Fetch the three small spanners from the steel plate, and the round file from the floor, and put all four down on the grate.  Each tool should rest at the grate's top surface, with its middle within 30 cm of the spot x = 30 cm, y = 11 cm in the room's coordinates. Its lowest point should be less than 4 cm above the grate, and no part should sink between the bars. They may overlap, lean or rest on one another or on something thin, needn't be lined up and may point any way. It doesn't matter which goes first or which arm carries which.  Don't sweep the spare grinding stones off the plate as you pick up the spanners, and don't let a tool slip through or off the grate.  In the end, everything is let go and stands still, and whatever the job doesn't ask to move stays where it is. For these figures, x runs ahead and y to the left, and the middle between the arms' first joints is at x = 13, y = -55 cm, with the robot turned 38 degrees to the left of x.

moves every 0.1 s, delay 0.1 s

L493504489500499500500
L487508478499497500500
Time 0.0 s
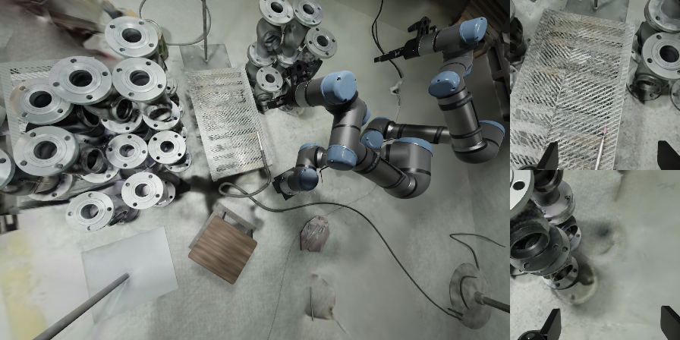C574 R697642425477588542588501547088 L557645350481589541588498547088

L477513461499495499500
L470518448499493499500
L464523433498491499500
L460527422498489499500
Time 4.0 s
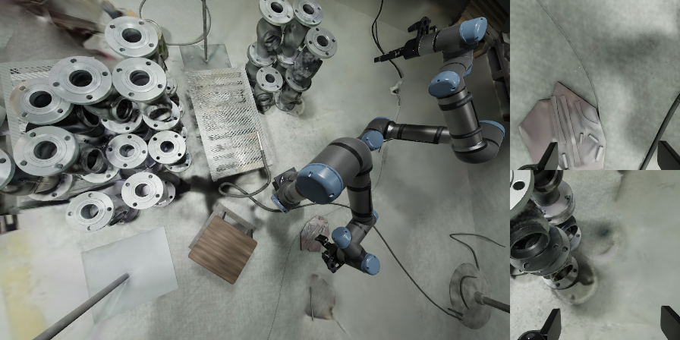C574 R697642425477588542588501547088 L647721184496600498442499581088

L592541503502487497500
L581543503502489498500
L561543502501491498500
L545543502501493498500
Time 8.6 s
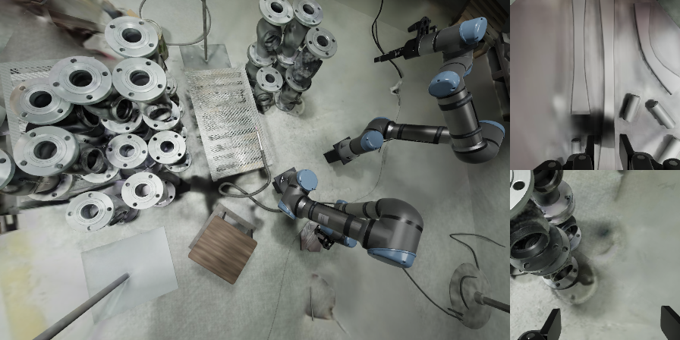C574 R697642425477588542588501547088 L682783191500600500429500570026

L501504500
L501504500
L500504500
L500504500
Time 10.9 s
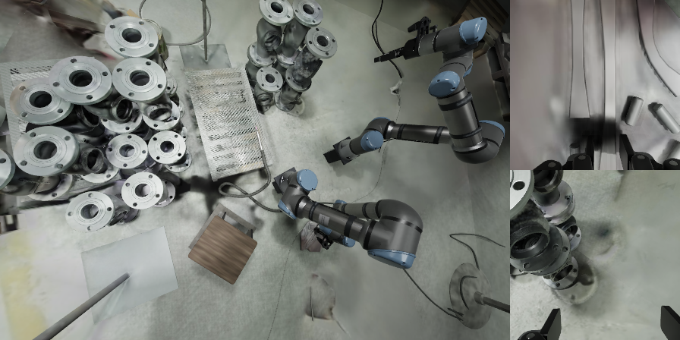C574 R697642425477588542588501547088 L682785191500600500429500570026

L500500500500500500474
L500500500500500500474
hold
L500500500500500500482
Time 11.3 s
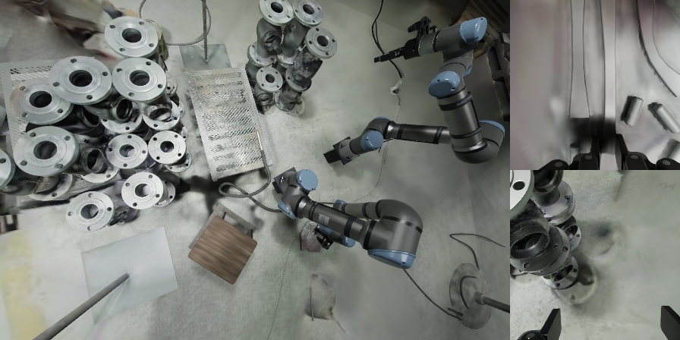C574 R697642425477588542588501547088 L682785191500600500429500570018

L500500500500500500482
L500500500500500500482
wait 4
L500494500
L500488500
L500477500
L500468500
L500466500
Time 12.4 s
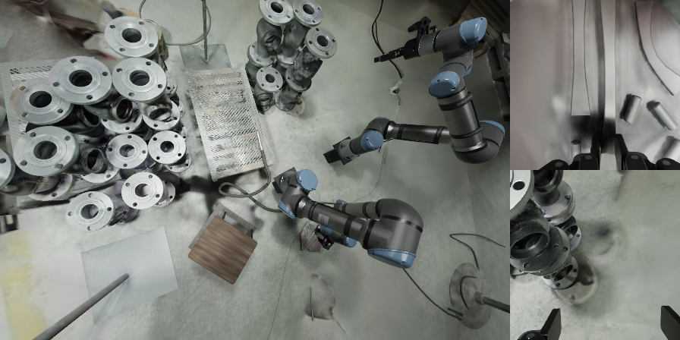C574 R697642425477588542588501547088 L682782191500600500429500570018

L500467501
L500474501
L500481501
L500488501
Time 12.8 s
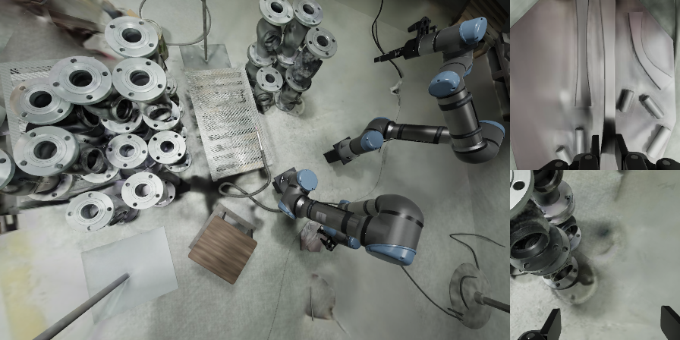C574 R697642425477588542588501547088 L682775191500600500429500570018

L500493500
L499496500
L499498500
hold
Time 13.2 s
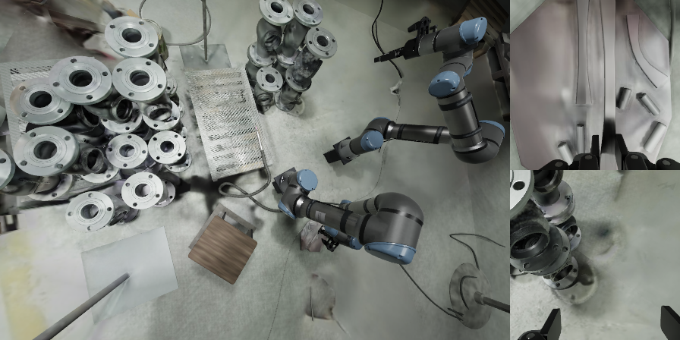C574 R697642425477588542588501547088 L682773191500600500429500570018

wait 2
L495487500
L491475499
L479462497
L468452496500501500490
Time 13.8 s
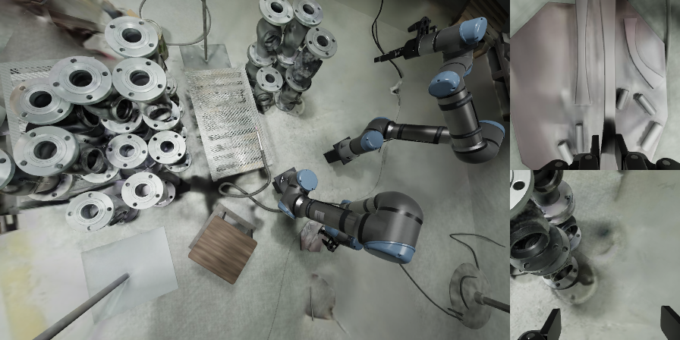C574 R697642425477588542588501547088 L681770191500600500429500570018

L450445494500502500490
L437440493500503500490
L423439492500504500490
L415439492500504500490
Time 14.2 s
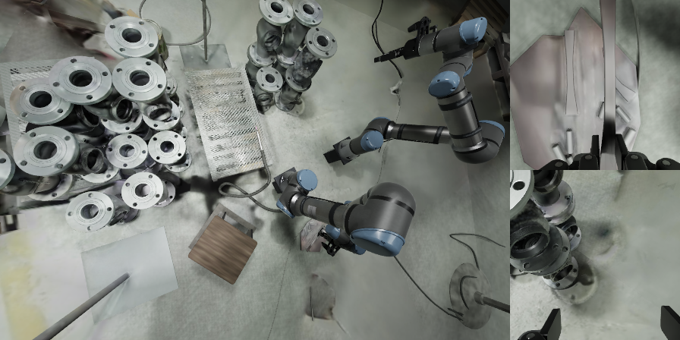C574 R697642425477588542588501547088 L670757189500600500430500571018

L408441492500505500490
L404443493500505500490
L401447494500506500490
L399449496500506500490
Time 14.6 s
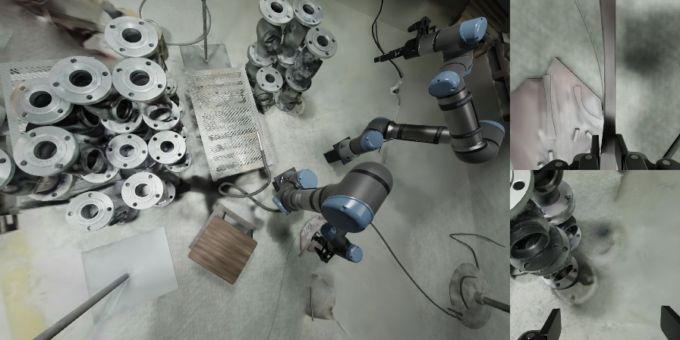C574 R697642425477588542588501547088 L649743187500600500433500574018

L397453498500506500490
L395455500500506500490
L394458504500506500490
L393461507500507500490
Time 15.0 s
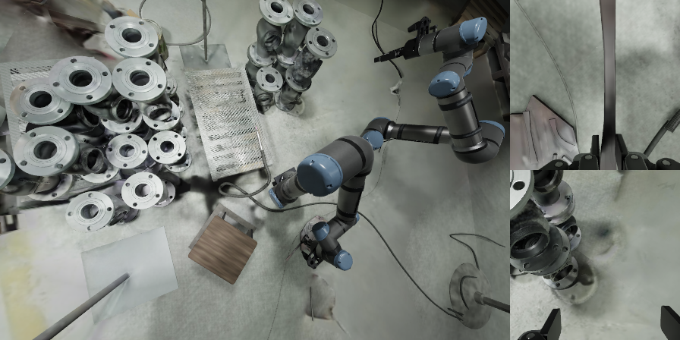C574 R697642425477588542588501547088 L624731187500600500437500577018

L393466514500507500490
L392470519500507499490
L393475527500507499490
L394480534500507499490
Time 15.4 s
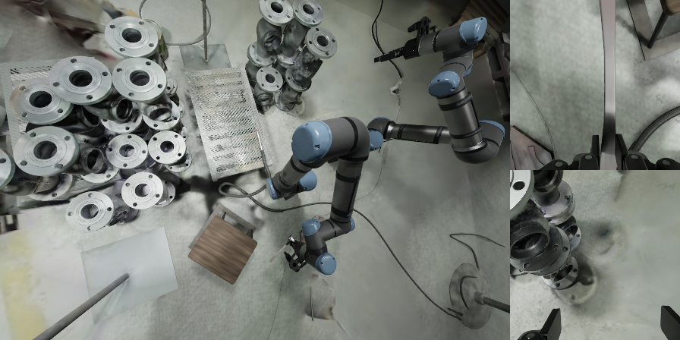C574 R697642425477588542588501547088 L598723190500600500441500581018

L397485543500508500490
L399488550500508500490
L404492558500508500490
L407495565500508500490
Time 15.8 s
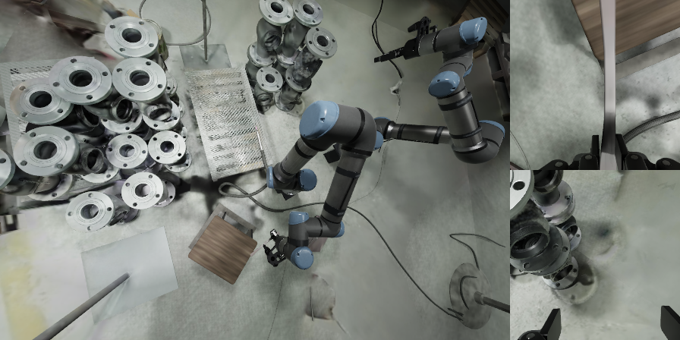C574 R697642425477588542588501547088 L572719200500600500447500584018

L414497573500508500490
L419498579500508500490
L427499586500508500490
L433499591500507500490
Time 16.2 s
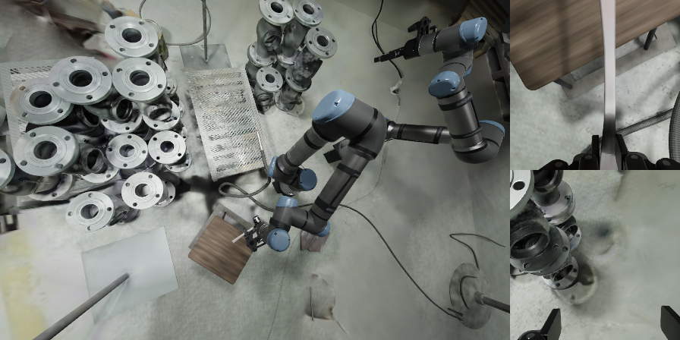C574 R697642425477588542588501547088 L551718217500600500452500588018

L441499596500507500490
L447499600500507500490
L455500604500507500490
L462500607500507500490
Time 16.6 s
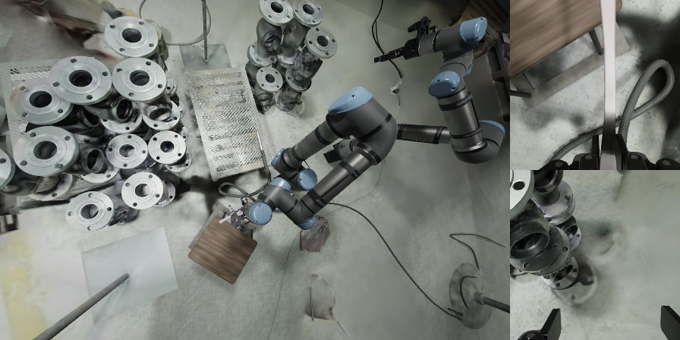C574 R697642425477588542588501547088 L536718240501600500458500591018

L470500610500507500490
L476500611500507500490
L483500612500507500490
L488499613500507500490
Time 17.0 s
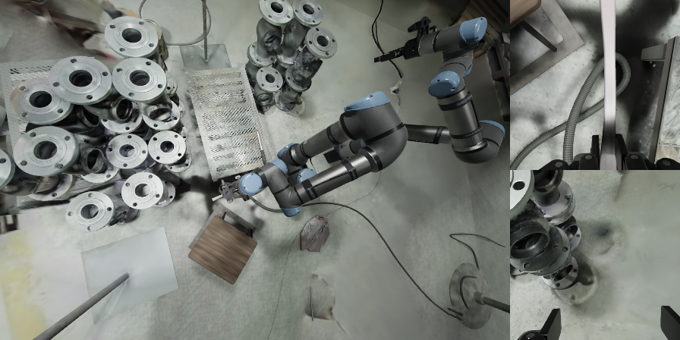C574 R697642425477588542588501547088 L529718266501600500463500593018

L494499614500507500490
L497498614500506500490
L501498614500506501490
L503497614500505501490
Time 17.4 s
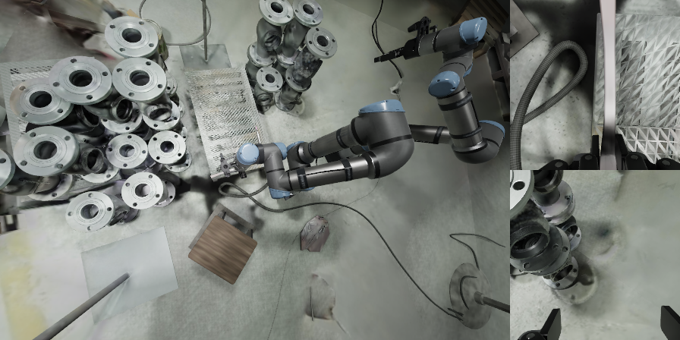C574 R697642425477588542588501547088 L527718294501600500469500595018

L505498615500505501490
L506499615500505500490
L506507613500504500490
L507514611500504500490
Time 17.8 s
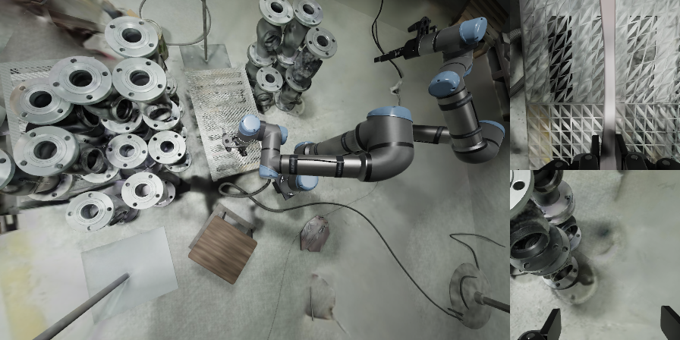C574 R697642425477588542588501547088 L528717321500600500473500596018

L506527598
L506539585
L505547564
L503552546
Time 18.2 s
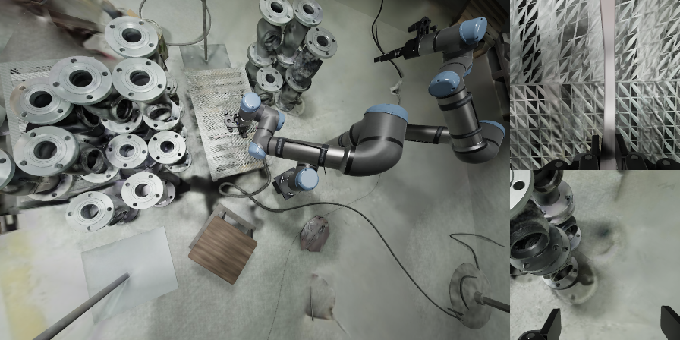C574 R697642425477588542588501547088 L530723345500600500475500597018

L502548529
L501543517
L501534509
L501526504
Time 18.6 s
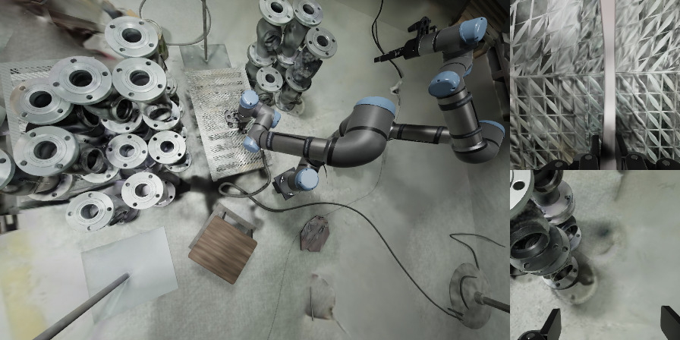C574 R697642425477588542588501547088 L531734354500600500476500597018

L500519502
L500514501
L500509500500500500514
L500506500500500500513
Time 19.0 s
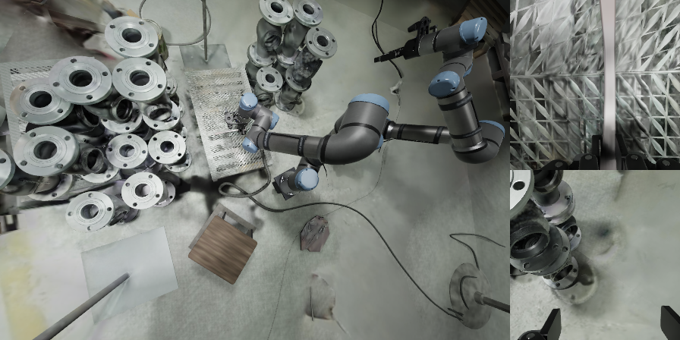C574 R697642425477588542588501547088 L531739354500600500476500597018

L500503500500500500513
L500502500500500500513
L500502500500500500505
hold
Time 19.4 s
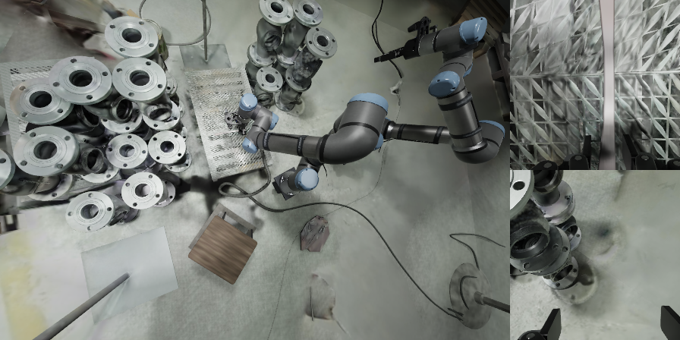C574 R697642425477588542588501547088 L531740354500600500476500597031

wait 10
L500490499
L500480498
L499466492
L498454486
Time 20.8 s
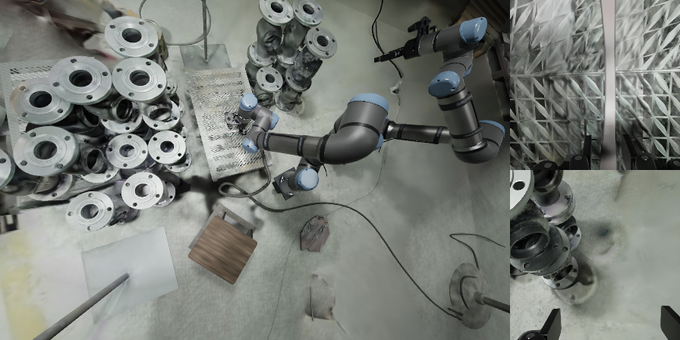C574 R697642425477588542588501547088 L531739354500600500476500597031

L496448467500499500500
L496446451
L495453429500497500500
L494460412500496500500
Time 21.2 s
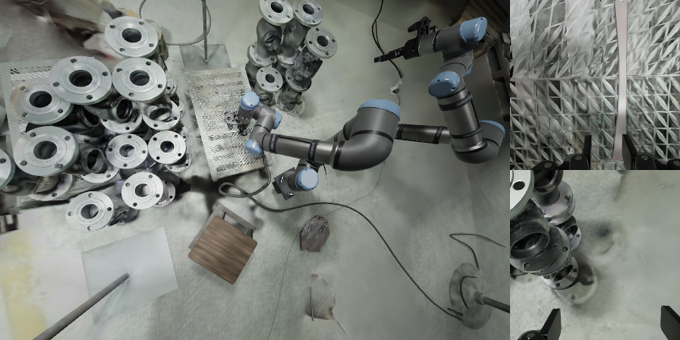C574 R697642425477588542588501547088 L530727347500600500475500597031

L495472399500496500500
L495481391500495500500
L496488387500495500500
L496493385500495500500
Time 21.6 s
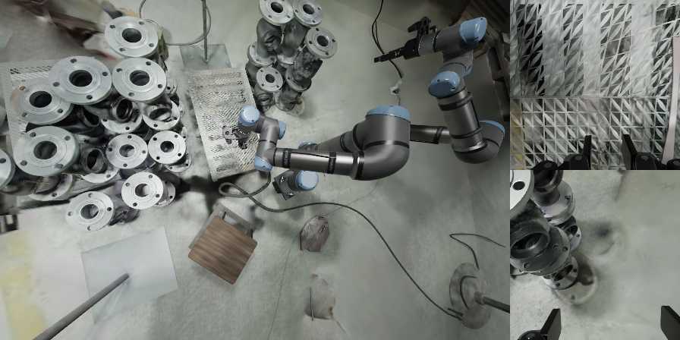C574 R697642425477588542588501547088 L528720324500600500472500596031

L498495384500494500500
L500497384500494500500
L503498383500494500500
L506498383500494500500
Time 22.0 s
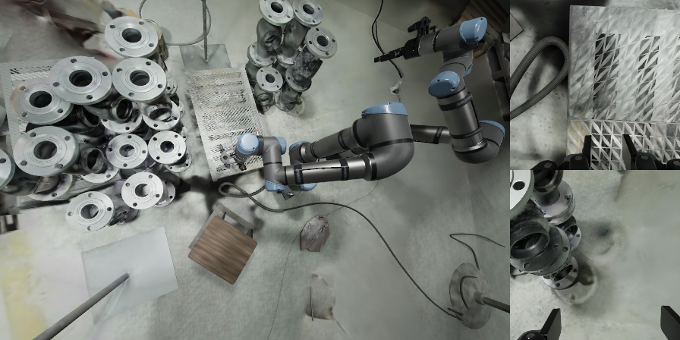C574 R697642425477588542588501547088 L526718297500600500467500594031

L512499384500493500500
L516499384500493500500
L524499386500493500500
L530499387500493500500
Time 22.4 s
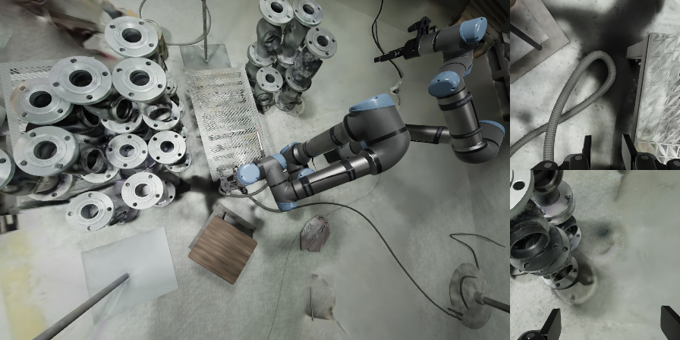C574 R697642425477588542588501547088 L527718268500600500462500593031

L538499390500493500500
L545500392500492500500
L554500396500492500500
L560500400500492500500
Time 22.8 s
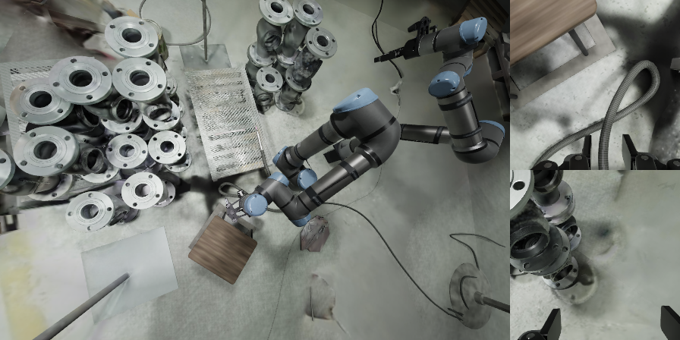C574 R697642425477588542588501547088 L535718241500600500457500590031

L569500406500492500500
L575500411500492500500
L583501418500492500500
L588502423499493500500
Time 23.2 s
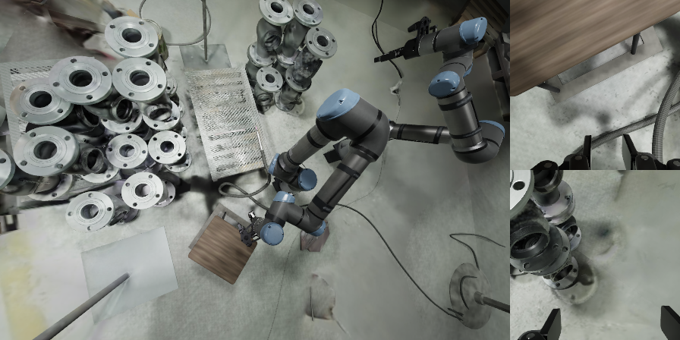C574 R697642425477588542588501547088 L550718217500600500450500587031

L594504431499493500500
L598506436499493500500
L603510444500493500500
L605513450500492500500
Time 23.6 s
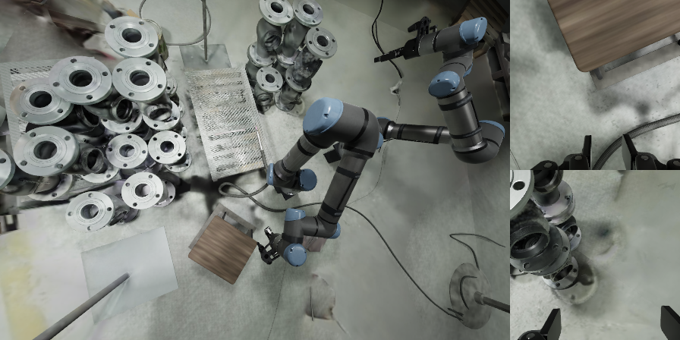C574 R697642425477588542588501547088 L571719199500600500445500584031

L608519458500493500500
L609523463500493500500
L609528469500493500500
L609532473500493500500
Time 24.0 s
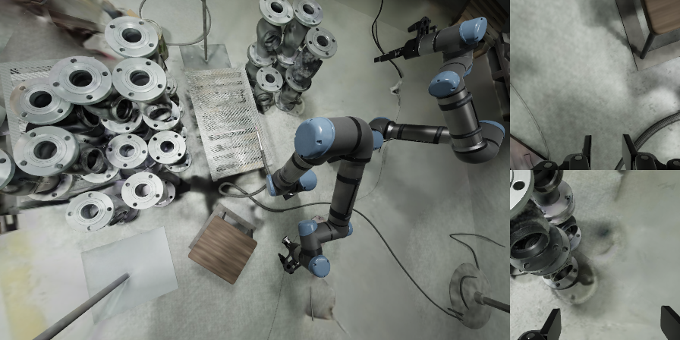C574 R697642425477588542588501547088 L596723187500600500440500580031

L608538477500493500500
L608542479500494500500
L606547481500494500500
L604551482500494500500
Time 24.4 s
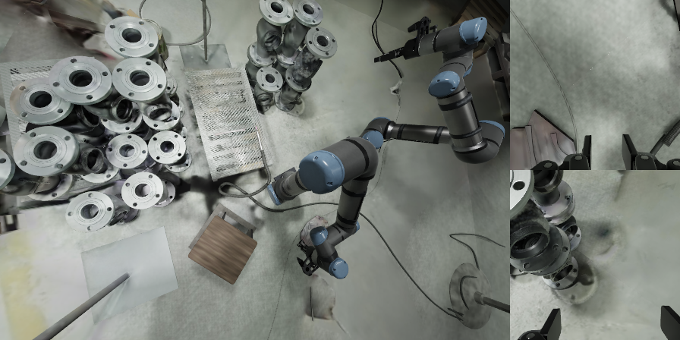C574 R697642425477588542588501547088 L622732180500600500436500577031

L601556482500495500500
L599561483500495500500
L591569484500496500500
L584575486500496500500
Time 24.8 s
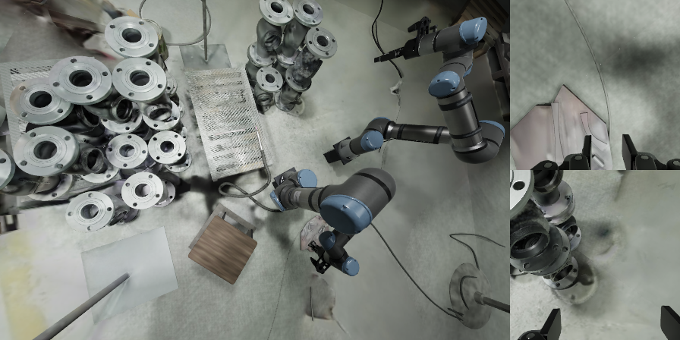C574 R697642425477588542588501547088 L647745175500600500432500574031

L570577489500497500500
L557578491
L541572494
L529566496
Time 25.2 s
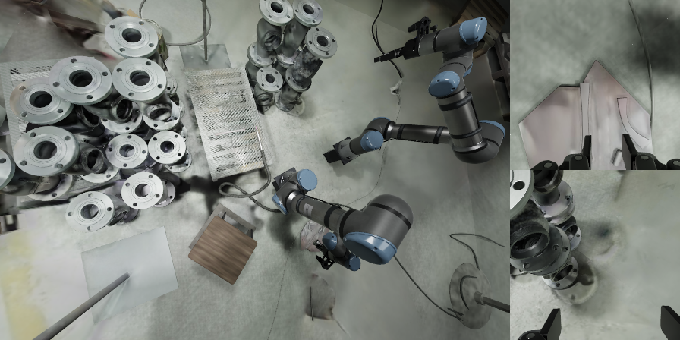C574 R697642425477588542588501547088 L664763172500600500430500572031

L518554497
L511543498
L506529499
L503518499
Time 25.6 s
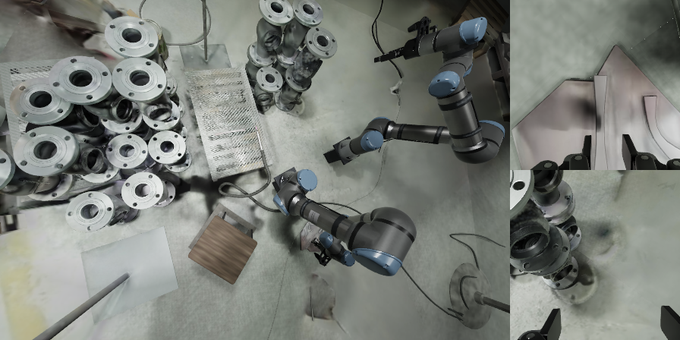C574 R697642425477588542588501547088 L669777171500600500430500572031

L502510499
L502505499
L501502499
hold
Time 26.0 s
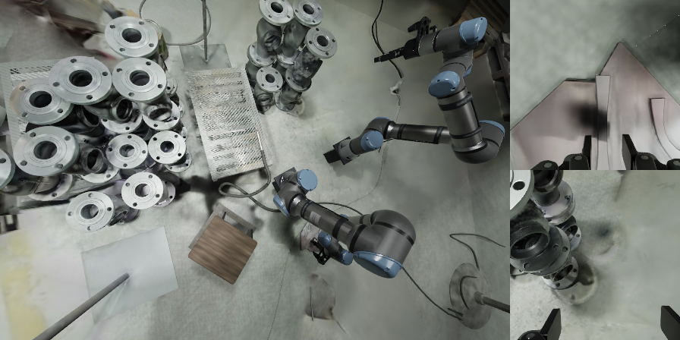C574 R697642425477588542588501547088 L670780171500600500430500572031

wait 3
L501500500
L501501500
L501502500
L501503500
L501504500
L502504500
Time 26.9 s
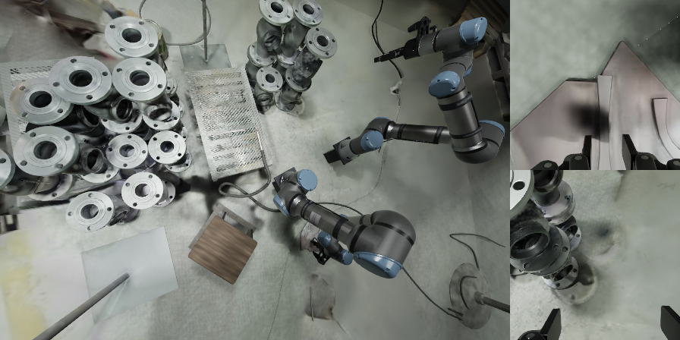C574 R697642425477588542588501547088 L670781171500600500430500572031

L502504499
L502504499
L501504499
L501504500
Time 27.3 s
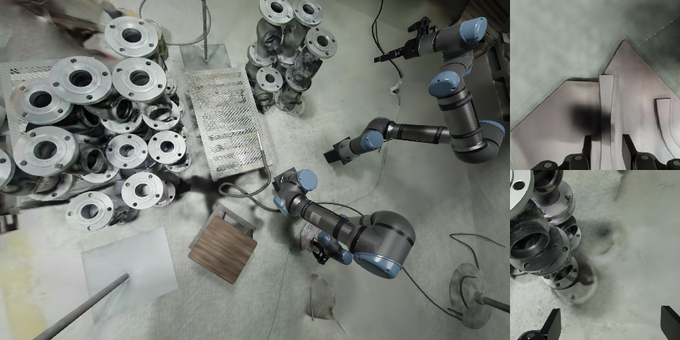C574 R697642425477588542588501547088 L671782170500600500430500572031

L500504500
L500504500
L500504500
L500504500
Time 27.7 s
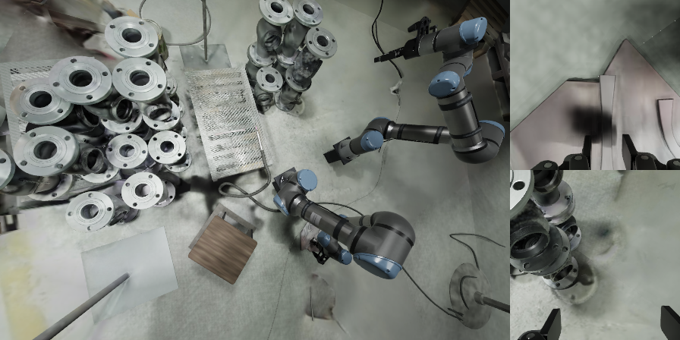C574 R697642425477588542588501547088 L671783170500600500430500572031

L500504500
L500504500
L500504500
L500504500
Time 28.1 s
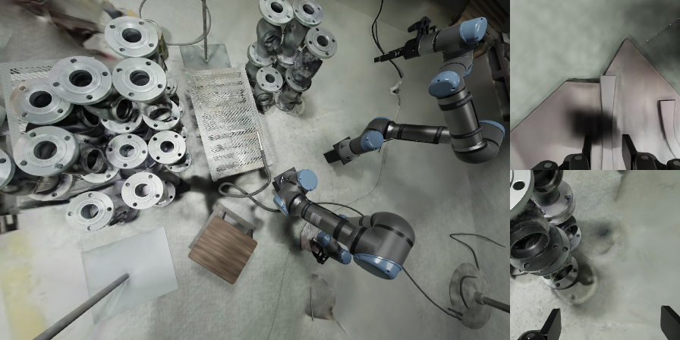C574 R697642425477588542588501547088 L671783170500600500430500572031

L500504500
L500503500
L500503500
L500503500
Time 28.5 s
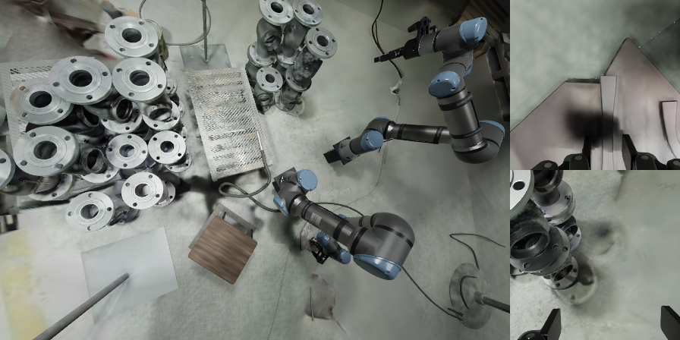C574 R697642425477588542588501547088 L671784170500600500430500572031

L500503500
L500503500
L500504500
L500504500
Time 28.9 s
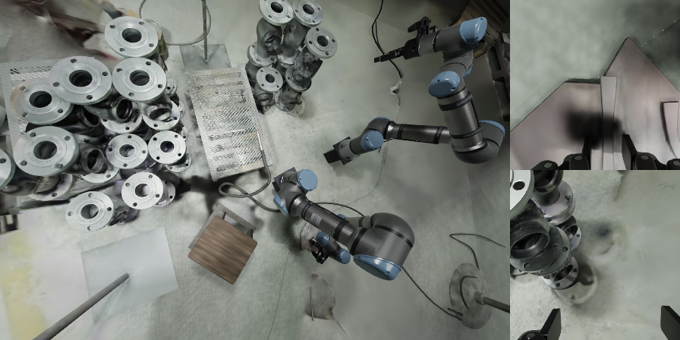C574 R697642425477588542588501547088 L671785170500600500430500572031

L500504500
L500500500
L500500500
hold
L500499500
L500498500
L499497501
L499496501
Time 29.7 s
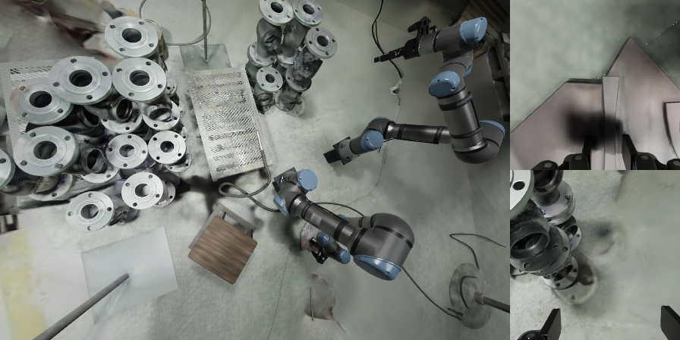C574 R697642425477588542588501547088 L671785170500600500430500572031

L500496501
L499498501
hold
L500500500500500500469
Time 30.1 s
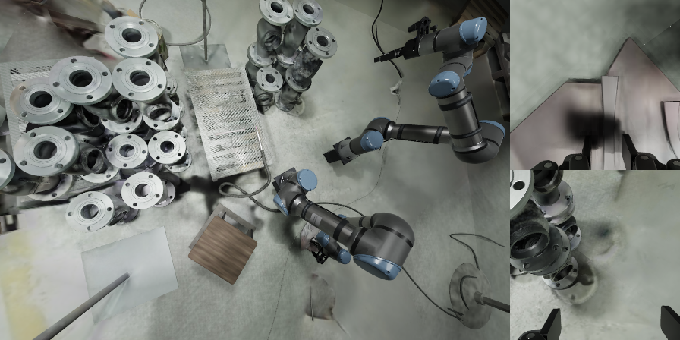C574 R697642425477588542588501547088 L671785170500600500430500572031

L500500500500500500469
L500500500500500500469
hold
L500500500500500500483
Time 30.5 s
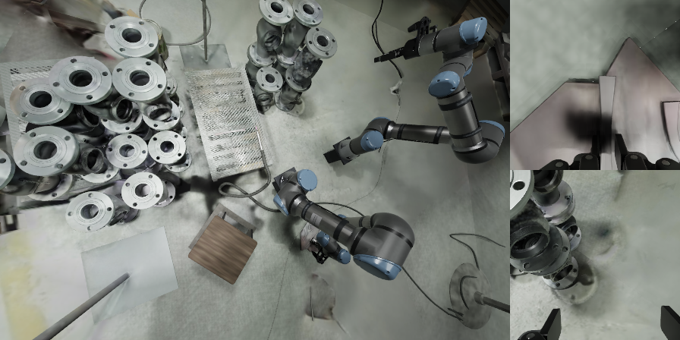C574 R697642425477588542588501547088 L671785170500600500430500572017

L500500500500500500483
L500500500500500500483
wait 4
L500494500
L500487500
L500477500
L500467500
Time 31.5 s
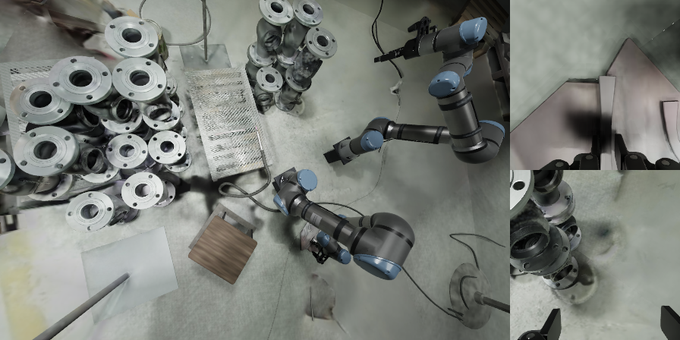C574 R697642425477588542588501547088 L671784170500600500430500572017

L499466501
L499466501
L499474501
L499480501
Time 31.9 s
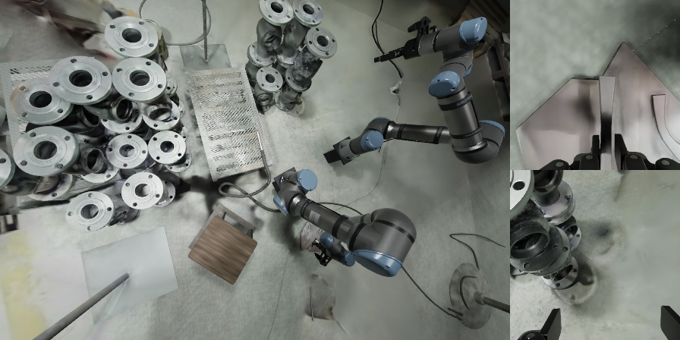C574 R697642425477588542588501547088 L671776170500600500430500572017

L499488501
L499493501
L500496501
L500498500
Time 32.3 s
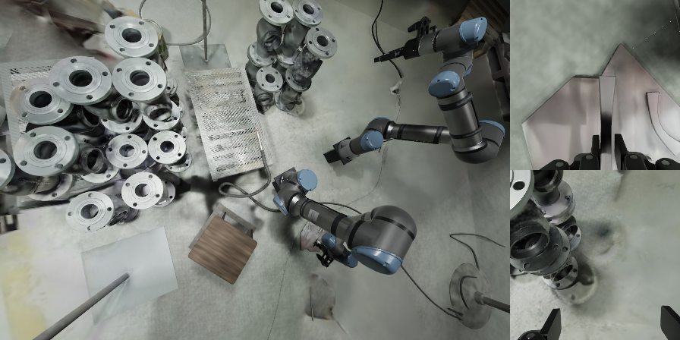C574 R697642425477588542588501547088 L671773170500600500430500572017

hold
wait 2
L496486501
L491474502
L478460504
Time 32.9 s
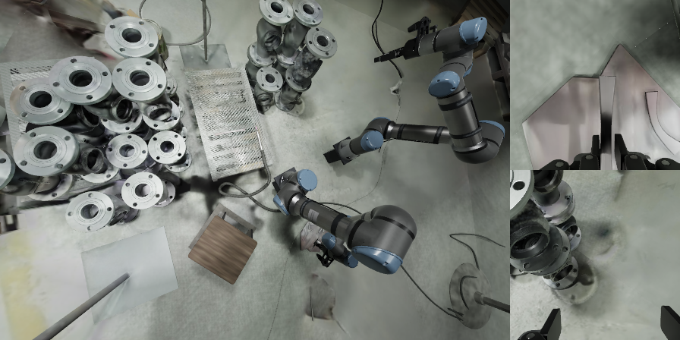C574 R697642425477588542588501547088 L671771170500600500430500572017

L465451507500501500490
L448444510500502500490
L434439513500503500490
L421438515500504500490
